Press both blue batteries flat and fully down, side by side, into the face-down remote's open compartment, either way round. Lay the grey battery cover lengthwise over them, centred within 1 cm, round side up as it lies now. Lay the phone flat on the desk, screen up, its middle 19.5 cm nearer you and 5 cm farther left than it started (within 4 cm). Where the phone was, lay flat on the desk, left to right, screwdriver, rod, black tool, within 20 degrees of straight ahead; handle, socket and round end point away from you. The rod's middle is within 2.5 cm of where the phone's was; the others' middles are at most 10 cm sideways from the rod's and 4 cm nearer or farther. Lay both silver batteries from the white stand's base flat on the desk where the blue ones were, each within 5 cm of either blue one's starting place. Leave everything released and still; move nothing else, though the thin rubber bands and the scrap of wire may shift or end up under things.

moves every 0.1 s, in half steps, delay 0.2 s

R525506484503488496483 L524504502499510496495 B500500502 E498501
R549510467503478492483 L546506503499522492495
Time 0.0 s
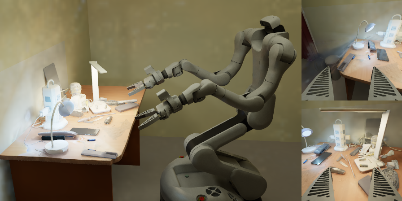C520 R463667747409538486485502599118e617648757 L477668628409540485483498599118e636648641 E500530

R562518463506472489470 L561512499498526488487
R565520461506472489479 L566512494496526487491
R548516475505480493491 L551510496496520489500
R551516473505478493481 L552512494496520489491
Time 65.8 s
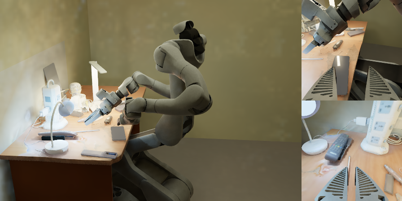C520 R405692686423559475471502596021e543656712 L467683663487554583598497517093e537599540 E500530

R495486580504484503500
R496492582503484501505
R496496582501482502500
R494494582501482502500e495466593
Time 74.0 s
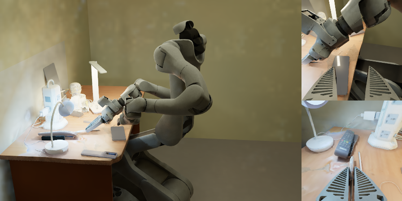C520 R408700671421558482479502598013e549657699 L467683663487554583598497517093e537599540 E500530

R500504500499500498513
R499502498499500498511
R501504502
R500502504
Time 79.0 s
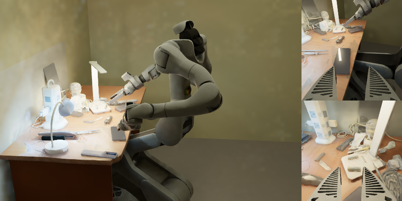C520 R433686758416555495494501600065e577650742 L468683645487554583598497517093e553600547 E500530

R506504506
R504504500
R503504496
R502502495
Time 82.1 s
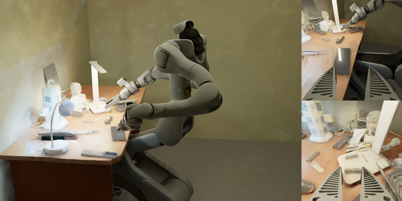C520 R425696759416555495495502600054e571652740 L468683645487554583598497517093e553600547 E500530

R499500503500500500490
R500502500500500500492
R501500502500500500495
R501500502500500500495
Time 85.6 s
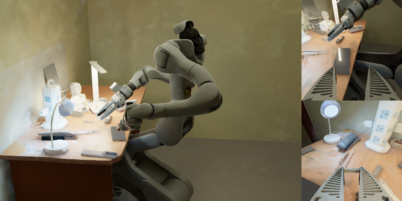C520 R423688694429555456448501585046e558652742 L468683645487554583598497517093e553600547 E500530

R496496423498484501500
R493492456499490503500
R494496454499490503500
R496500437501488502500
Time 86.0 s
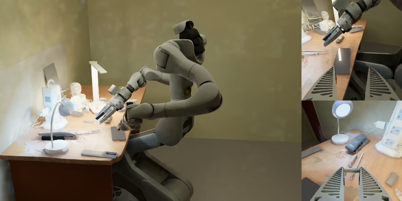C520 R423689683433555450441502581046e554653741 L468683645487554583598497517093e553600547 E500530

R496498423498484501500
R494494454498490501500
R492494455499490503500
R495498435501486502500
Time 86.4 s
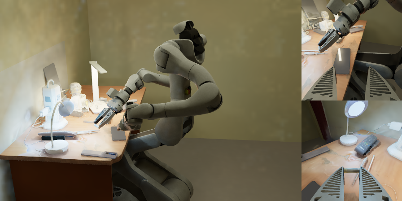C520 R422690671438555444434502575046e549653739 L468683645487554583598497517093e553600547 E500530

R494496424499484503500
R491492453499492503500
R494494451499490503500
R498502436500486500500
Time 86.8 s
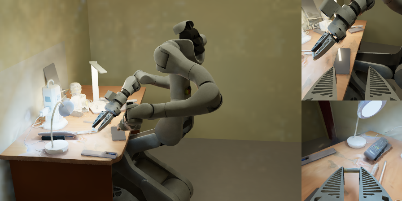C520 R422691660443555439427502569046e543652736 L468683645487554583598497517093e553600547 E500530

R494498424498484501500
R493492452499490503500
R494494451499490503500
R497500434501486502500
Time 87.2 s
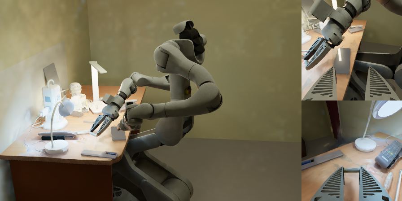C520 R422693649448555434422502563046e538652734 L468683645487554583598497517093e553600547 E500530

R495496421498484501500
R492490450498490501500
R494496455499492503500
R498504449499490503500e479498473
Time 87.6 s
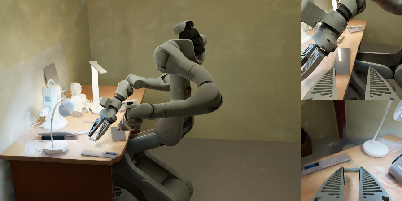C520 R421694638454555430417502556046e532651730 L468683645487554583598497517093e553600547 E500530

R499502446498488501500
R498498454498490501500
R497506472
R497512486
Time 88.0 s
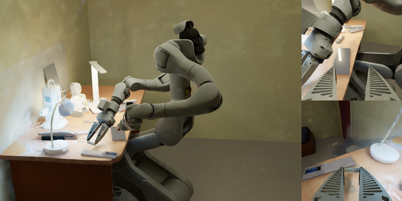C520 R421695629459555427414502550046e528650726 L468683645487554583598497517093e553600547 E500530

R501514493
R502512492
R504512491
R506508490
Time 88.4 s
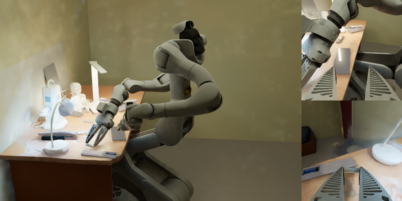C520 R419698628459555427413501549046e527650724 L468683645487554583598497517093e553600547 E500530

R504508491
R504512491
R505512493
R505506493500500500520
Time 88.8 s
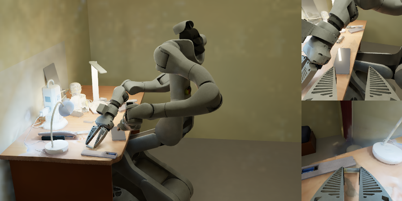C520 R419700627460555427413501549046e527650724 L468683645487554583598497517093e553600547 E500530

R505502493500500500520
R505500493500500500513
R503500494
R503500494
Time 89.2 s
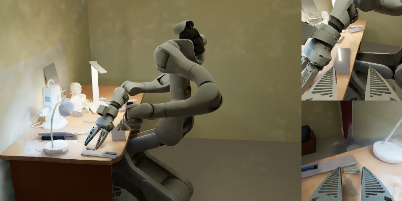C520 R420701627459555427413501549063e527650724 L468683645487554583598497517093e553600547 E500530

R503500496
R503500496
hold
hold
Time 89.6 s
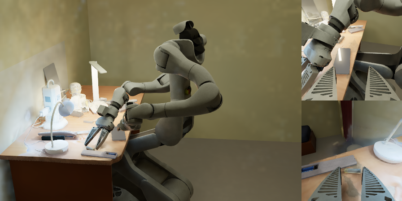C520 R420701627460555427413501549064e528650724 L468683645487554583598497517093e553600547 E500530

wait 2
R498470505
R498440510
R494446514
R494470540500506500500
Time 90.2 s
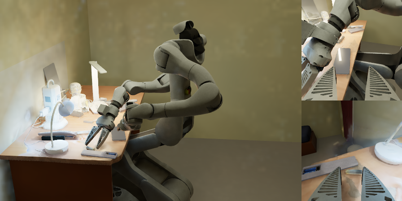C520 R421698626460555427413501549064e528650724 L468683645487554583598497517093e553600547 E500530

R493482567500512500500
R496490579500514500500
R500496577499512498500
R498498578499512498500
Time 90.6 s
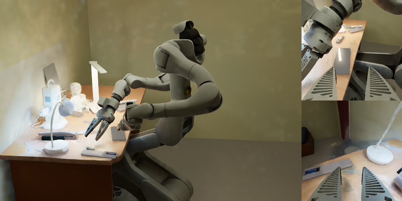C520 R419691635456555429415500553064e529650728 L468683645487554583598497517093e553600547 E500530

R498496578499512498500
R501500549499508498500
R501500549500508500500
R498494564500512500500
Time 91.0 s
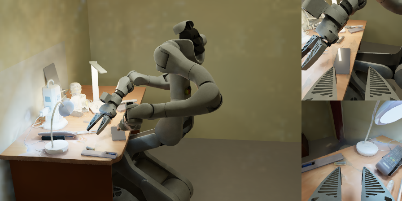C520 R419690649451555432420501560064e535651734 L468683645487554583598497517093e553600547 E500530

R498496578499514498500
R503500548499508498500
R501502549500508500500
R498496564500510500500
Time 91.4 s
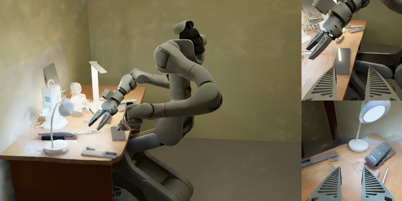C520 R419689660446554436424501565064e540651738 L468683645487554583598497517093e553600547 E500530

R497494576500512500500
R500496547499508498500
R502500546499508498500
R498496564500510500500
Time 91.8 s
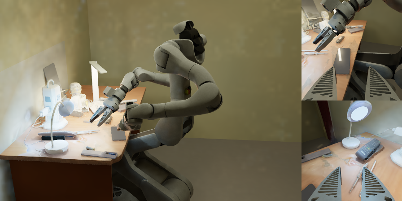C520 R419688672441555440429501570064e545651742 L468683645487554583598497517093e553600547 E500530

R498496578500512500500
R500496547500508500500
R501498545500506500500
R499494562498510501500
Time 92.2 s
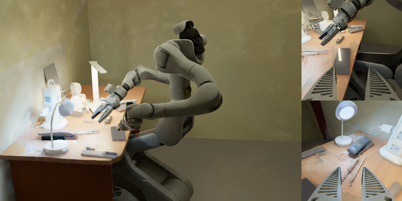C520 R419688683438555444434501575064e548650745 L468683645487554583598497517093e553600547 E500530

R497494576500512500500e523498510
R500498543499506498500
R503500544499506498500
R499500566500510500500
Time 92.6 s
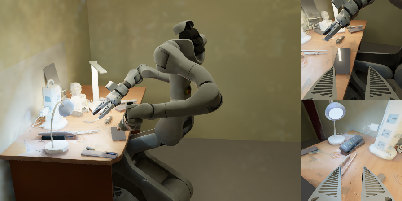C520 R418686694434555448438501579064e552649747 L469683645487554583598497517093e553600547 E500530

R500500577500512500500
R501502545497508499500
R501502545499508498500
R500498564500510500500
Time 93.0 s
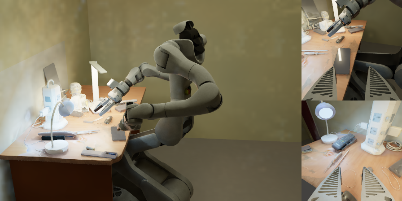C520 R418686706431555452444501583064e555649748 L469683645487554583598497517093e553600547 E500530

R499500580500512500500
R500502547498508501500
R499502546498508501500
R498500564500510500500
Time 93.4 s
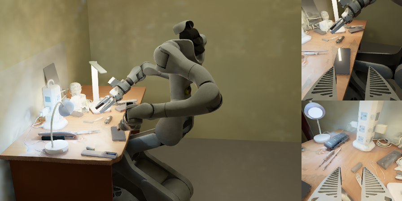C520 R418686717428555457449501586064e557648750 L469683645487554583598497517093e553600547 E500530

R498500578500512500500
R500498547499508498500
R499500546497508499500
R498498564498510501500
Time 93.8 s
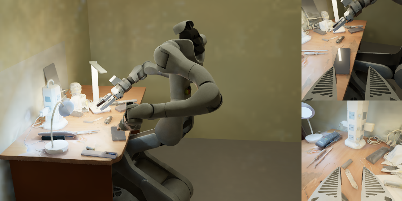C520 R418686728425555462455501589064e559647751 L469683645487554583598497517093e553600547 E500530

R498500578500512500500
R499500546500506500500
R499498546498506501500
R498496560498510501500
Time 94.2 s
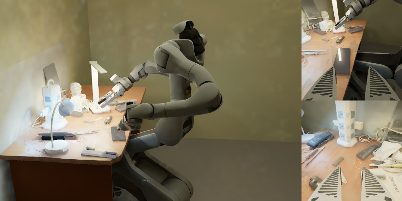C520 R418687740423555467461501592064e560646753 L469683645487554583598497517093e553600547 E500530

R499498566500510500500
R499498550500508500500
R499496541498506501500
R498496535498506501500
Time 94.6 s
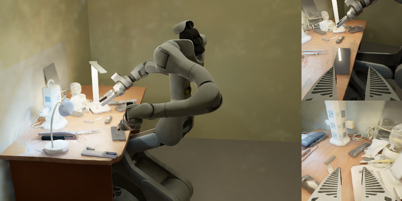C520 R418687750421555471466501594064e561645754 L469683645487554583598497517093e553600547 E500530

R498496530
R498496526500504500500
R497492524
R496490522499504503500
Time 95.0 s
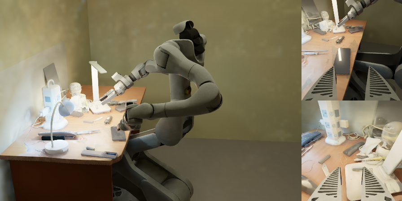C520 R418687755421555474470502595064e561645754 L469683645487554583598497517093e553600547 E500530

R496490522e496502497
R497494520
R498496517500504500500
R497494515
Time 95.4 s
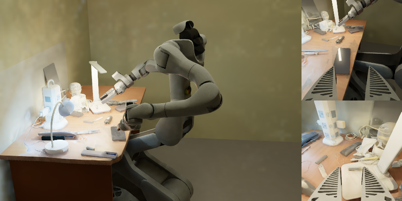C520 R418687759420555475471501596064e561645754 L469683645487554583598497517093e553600547 E500530

R498494508
R498492505
R497492506
R498494505
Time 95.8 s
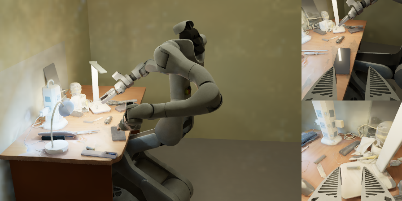C520 R418687760420555476473501596064e561645754 L469683645487554583598497517093e553600547 E500530

R498494505
R498496505
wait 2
R484512499500498500505
R471526497500496500505
R475516495
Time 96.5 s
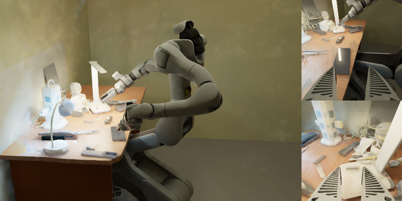C520 R417687761420555477473501596064e560645754 L469683645487554583598497517093e553600547 E500530

R478508496
R478514493
R480514492
R484508495
